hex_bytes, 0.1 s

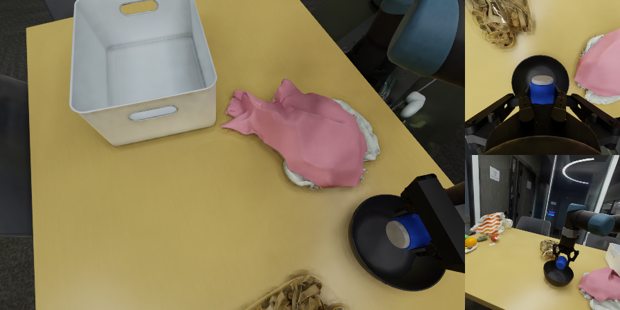R 298 432 76, -1 100 0, -20 0 98, 48. Camera 552, 0 89 45, 100 0 0

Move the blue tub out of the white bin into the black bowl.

7FA7F985F800800800E6F
